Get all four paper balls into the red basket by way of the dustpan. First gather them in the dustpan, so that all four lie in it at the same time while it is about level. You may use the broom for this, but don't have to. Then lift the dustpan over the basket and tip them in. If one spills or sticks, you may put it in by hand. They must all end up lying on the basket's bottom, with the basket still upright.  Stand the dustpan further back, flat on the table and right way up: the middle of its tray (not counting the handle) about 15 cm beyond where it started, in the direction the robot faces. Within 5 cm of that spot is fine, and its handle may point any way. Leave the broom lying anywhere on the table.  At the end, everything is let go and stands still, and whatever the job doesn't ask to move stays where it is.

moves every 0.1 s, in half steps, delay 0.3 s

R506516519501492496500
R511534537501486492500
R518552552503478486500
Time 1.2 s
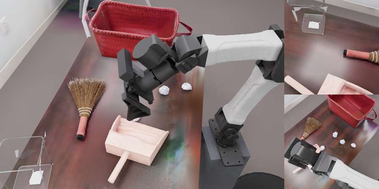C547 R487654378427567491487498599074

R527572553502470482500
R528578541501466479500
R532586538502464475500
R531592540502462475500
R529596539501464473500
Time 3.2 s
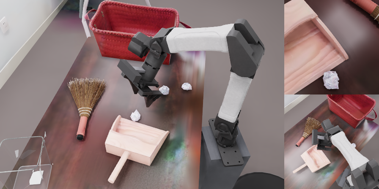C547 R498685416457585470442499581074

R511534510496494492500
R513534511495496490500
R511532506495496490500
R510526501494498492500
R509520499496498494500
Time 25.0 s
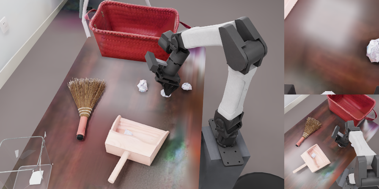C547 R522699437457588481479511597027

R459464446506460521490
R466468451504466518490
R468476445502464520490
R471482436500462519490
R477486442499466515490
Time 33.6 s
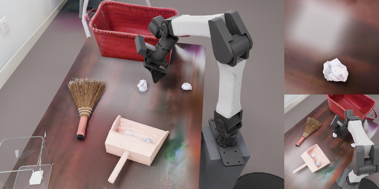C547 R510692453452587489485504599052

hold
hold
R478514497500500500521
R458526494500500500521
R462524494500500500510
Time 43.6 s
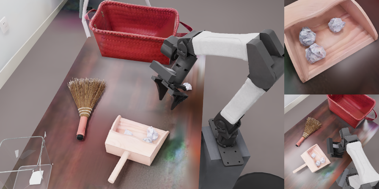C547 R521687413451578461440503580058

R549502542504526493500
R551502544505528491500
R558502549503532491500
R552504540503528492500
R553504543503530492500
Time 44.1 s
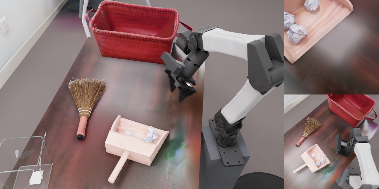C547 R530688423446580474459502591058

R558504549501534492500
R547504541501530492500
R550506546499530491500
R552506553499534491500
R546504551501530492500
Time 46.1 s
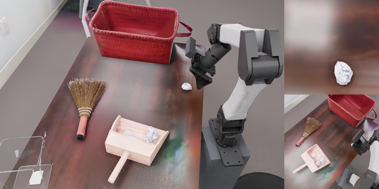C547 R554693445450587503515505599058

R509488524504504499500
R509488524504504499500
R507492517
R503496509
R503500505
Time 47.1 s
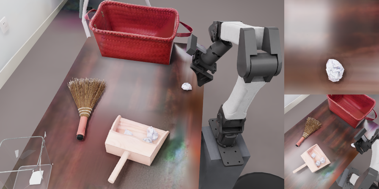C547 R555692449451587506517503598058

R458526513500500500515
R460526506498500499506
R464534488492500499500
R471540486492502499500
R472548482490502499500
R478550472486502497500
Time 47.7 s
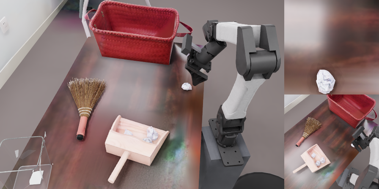C547 R550693453451586510517499599072

R485542470486502497500
R489538471488500498500
R490538472490500499500
R490538472490498499500
R491538470489498496500
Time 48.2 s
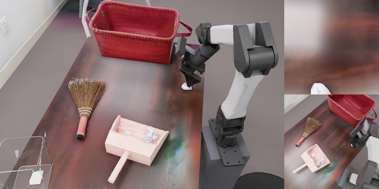C547 R546698456451586511518498598072

R491538470489498496500
R493536470491498497500
R496532469490498499500
R497526470490498499500
R497524470490498499500
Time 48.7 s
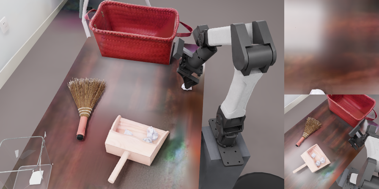C547 R544701456451586511518498598072

R497522470492498499500
R497522470492498499500
R497520470490498499500
R497514478492498499500
R498508487
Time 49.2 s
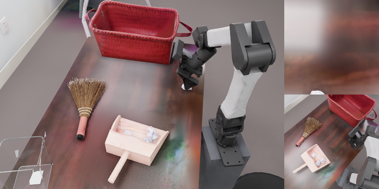C547 R544703455451587510519499598072

R499506489
R499504491
R499502496
hold
hold
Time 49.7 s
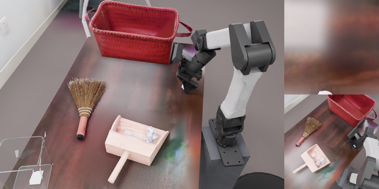C547 R544704453452587507518502598072

hold
hold
R498498499502500501460
R498498499502500501460
R500498500502500501460
R499496504502500501473
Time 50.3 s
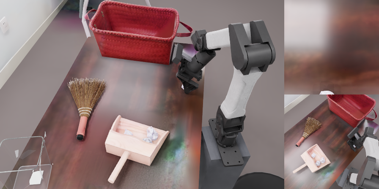C547 R544705452452587506518503598065

R499496504502500501488
R499496504502500501489
R499496504502500501490
R499496504502500501490
R492470497502496501490
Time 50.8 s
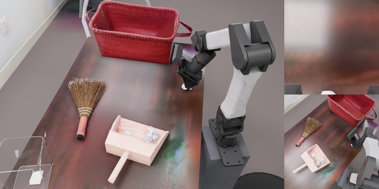C547 R544705452452587506518503598020

R486446491501492503490
R464424482506480506490
R442410485515468511490
R430422477517460512490
R428442470515456513490
R451460482511468510490
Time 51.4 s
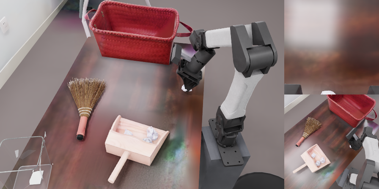C547 R542700445452588498512509599020

R450466479509468509490
R443466475511464512490
R451466482511470512490
R448468479511468512490
R442470472511464512490
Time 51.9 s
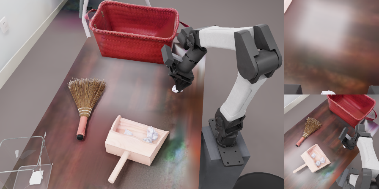C547 R531694436449585487488508599020

R450472479509470511490
R449474477506468513490
R440476472506464513490
R448478479507470511490
R446486473503468509490
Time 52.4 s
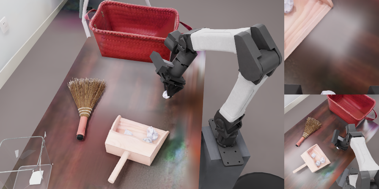C547 R522692428449583476468507594020

R441492468501464509490
R451492475501470509490
R446490472501468511490
R439490467503464511490
R447492474501470509490
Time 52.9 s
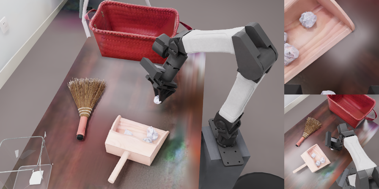C547 R513691419452581465448506585020

R444494471501470509490
R437496467501466511490
R446494473501470509490
R442498470499468510490
R441500470499468510490
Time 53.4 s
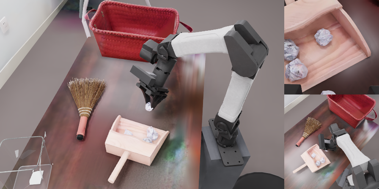C547 R505692411458578454432506573020

R445500469499470510490
R456510475499476508490
R463516484501482509490
R464520488502486507490
R469518492502488507490
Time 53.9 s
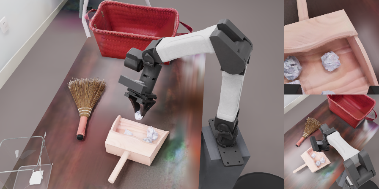C547 R496694404465576445419506559020

R476512496503490505490
R479512499503494505490
R479512499503496505490
R482516498
R489520496
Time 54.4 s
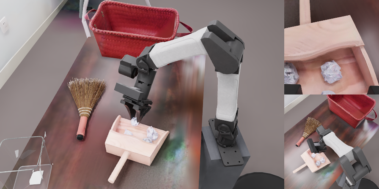C547 R492698400469575442415505552020

R493522496
R497524495
R502522494
R506518496
R505514497
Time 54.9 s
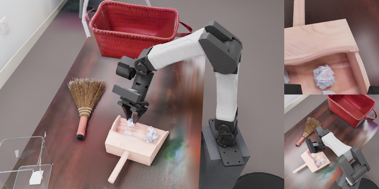C547 R489699399467575442414501551020

R503514499
R503514499
R503514499
R504512499
R502508501
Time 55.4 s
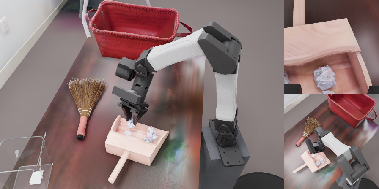C547 R489700399467575442414501551020

hold
hold
hold
hold
R499500502500500500531
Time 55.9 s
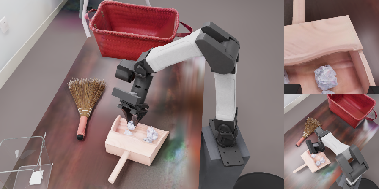C547 R490701398468575442414503551020

R499500502500500500531
R499498502502500501521
hold
hold
hold
R503472509
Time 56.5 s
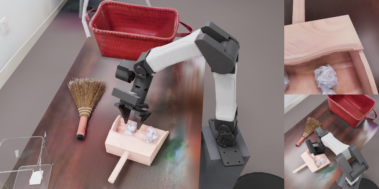C547 R490702398468575442414503551051

R509446518
R491418528509494503500
R456394544521490513500
R421406547534482518500
R411434540542476514500
R413470528544472506500
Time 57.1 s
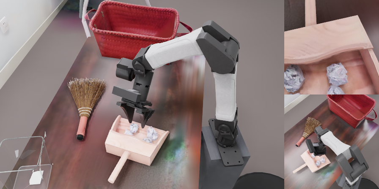C547 R492696398475576440414511550050

R417490523544472502500
R417492527545474504500
R415488529546472509500
R415486529545472511500
R420486526542472512500
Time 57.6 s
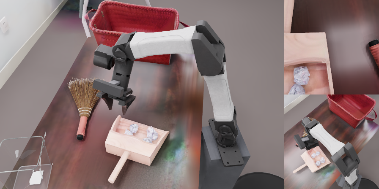C547 R475686403478586455407495536050

R444490523533478509500
R455492521529480508500
R458490520525482508500
R454490516523482508500
R458490513521484507500
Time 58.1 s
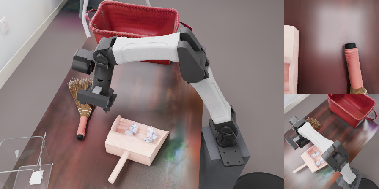C547 R461686405478594472403483519050

R471492511515488505500
R476494509513490504500
R476494509511490506500
R472494508511488506500
R471494505512488508500
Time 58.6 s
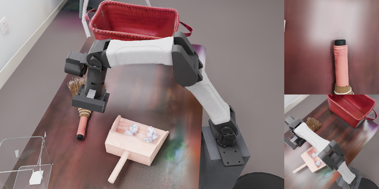C547 R454687407477595480403479509050

R470494507512488508500
R473494504510490508500
R480496504507492504500
R482494504505494504500
R484490505505496504500
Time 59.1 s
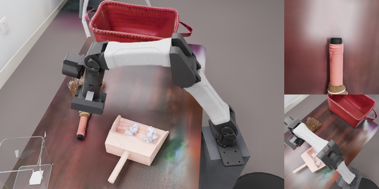C547 R452687407476596484403476504050

R486488504505496504500
R488490504505496504500
R489490503503496503500
R491494501
R496496501
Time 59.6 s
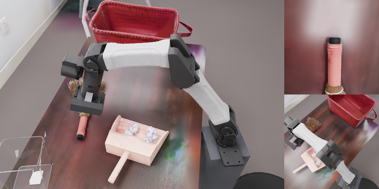C547 R450688408476596485403476502050

hold
hold
hold
hold
hold
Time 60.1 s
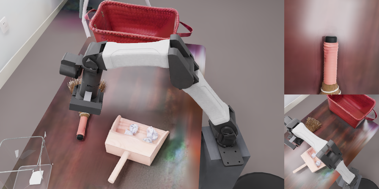C547 R449686408475596486403474500050

R494526494
R487548489
R491550489
R504566489499502491500
R505566491498504493500
R504564493498504493500
R511560493499506491500
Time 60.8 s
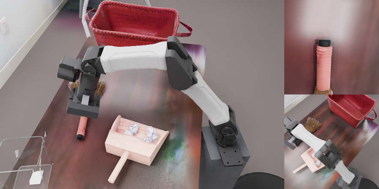C547 R445690407472595486404472498050

R510550495498506493500
R510542495498506493500
R511540497498506493500
R509540497498506493500
R509540497498506493500
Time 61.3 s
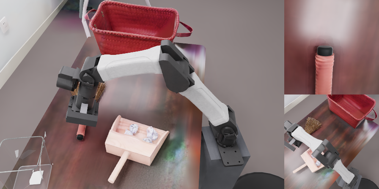C547 R444697405472595486404472498050

R512542496498504493500
R509538497497504495500
R513532498497504495500
R515528499498506493500
R517526499498506493500
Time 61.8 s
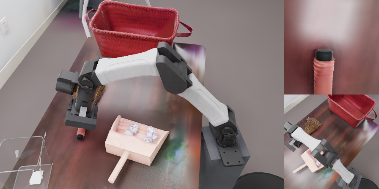C547 R443701405473595486404472498050

R515524499497504495500
R515524499497504495500
R515524499498504493500
R513516498497504495500
R509508499
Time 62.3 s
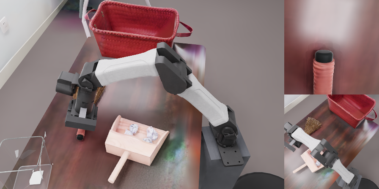C547 R442702405473595487404472498050

R506506500
hold
R497496501
R497494501
R497496501
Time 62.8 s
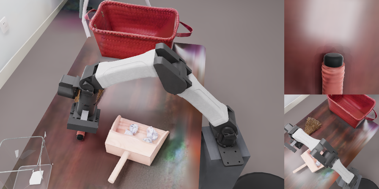C547 R445705405476596486403475500050

R497496501
R497496501
R497496501
R497496501
R497496501
R497496501
R497496501500500500460
R498496499500500500460
R498496499499500502466
R497496501499500502478
R497496501500500500478
R498496499499500502478
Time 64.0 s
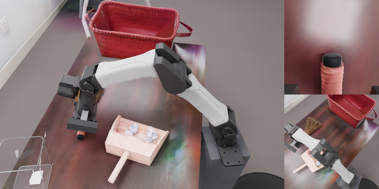C547 R445705405475596486403475500023

R499480515
R500464532
R500462557
R493464584500498506490
R496476589
R498494577
R498508558502492501490
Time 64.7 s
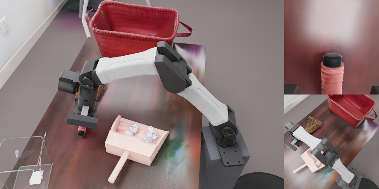C547 R446702409476596486403476502023

R499514542500492500490
R497512535498492499490
R496506530497494501490
R494506525499494502490
R496510520
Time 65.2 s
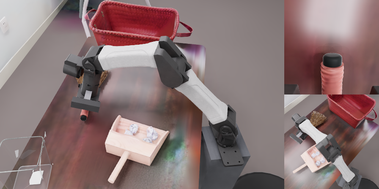C547 R446701423475596487403475502023

R496514513
R496516513
R497518516
R496518518
R497516514
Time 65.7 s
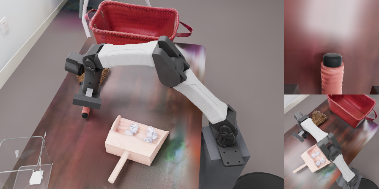C547 R446702427476596486403476501023

R499514508
R498512506
R499510504
R499510504
R499510504
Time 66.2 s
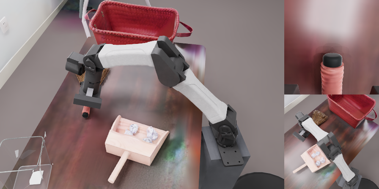C547 R446703429475596487403475501023

R501510504
R501508503
R499504502
hold
hold
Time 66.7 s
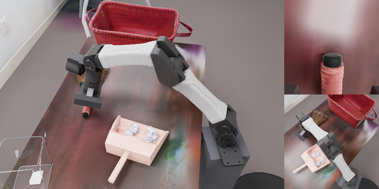C547 R446704429475596486403475500023

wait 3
R500500500500500500528
R500498500500500500528
R500498500500500500526
R500498500500500500505
hold
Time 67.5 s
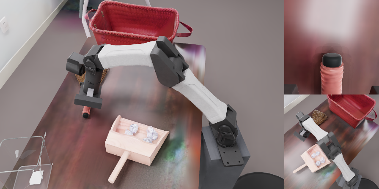C547 R446705429475596486403475500035

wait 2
R508470503
R515442507
R527406501500502506500
R532376494502504513500
R544378468504506520500
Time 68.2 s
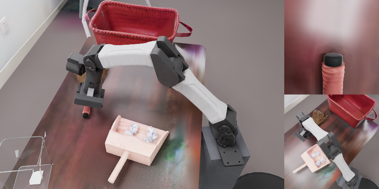C547 R447704429477596485403477500051

R551392447504508527500
R558420433501512523500
R547458440496510511500
R547472435497510509500
R551476435497512514500
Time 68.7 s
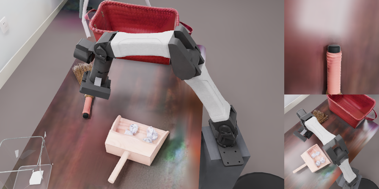C547 R453688427467594488406467502051

R566468423499514516500
R549462442499512515500
R547464446501514515500
R552474444503516518500
R569482432501518515500
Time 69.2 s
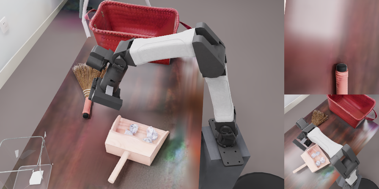C547 R461685414458590488409459505051

R553482448501516511500
R552480452502518513500
R554484451503518518500
R570486437503520518500
R554486457502516513500
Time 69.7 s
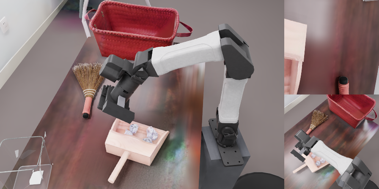C547 R468681402449585489414450508051

R553488461501520515500
R554492457503522518500
R568494442503522518500
R552492463502518513500
R550494470501522515500
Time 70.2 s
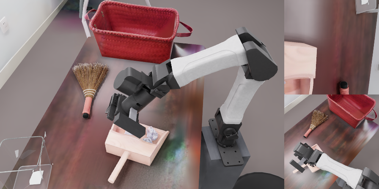C547 R475679390438578494422439512051

R552496465502524520500
R564500447503522522500
R550498470503520518500
R546500477502524520500
R548504470503526524500
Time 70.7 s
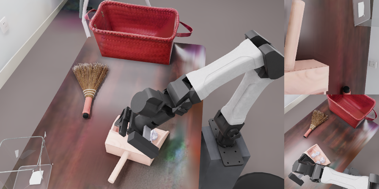C547 R483679376430572499429431513051

R556510453503524524500
R546508477501522517500
R532518492501524517500
R525532494503522516500
R529542489505518510500
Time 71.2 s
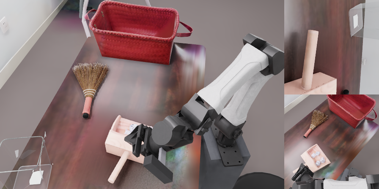C547 R491679363422563504438423514051

R527540494506516508500
R523526501503514509500
R516524508502512507500
R513524513503510505500
R511526512501508503500
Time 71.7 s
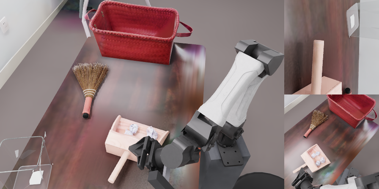C547 R493683358418556510446417517051

R511528512502506501500
R511528510
R511530510
R513524513
R515518513
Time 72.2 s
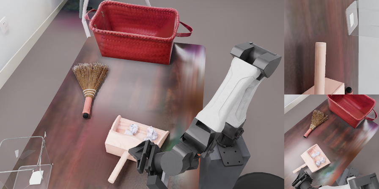C547 R492686357416553513449416519051

R515512513
R515512513
R515512513
R515512513
R511508510
R507500504
